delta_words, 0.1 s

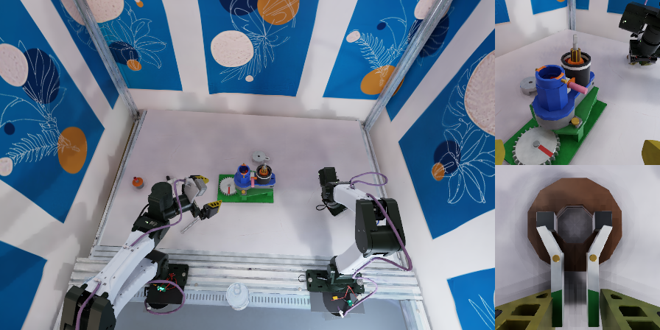R 393 975 441, 44 88 19, 43 -2 -90, 25. L -102 790 403, 82 24 52, 54 0 -84, 88. Camera 991, 2 84 55, 100 -3 0

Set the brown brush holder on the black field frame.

R left 22 up 56 near 4 tipnear 1 ccw 5 close 12 L right 0 tipaway 0 open 1
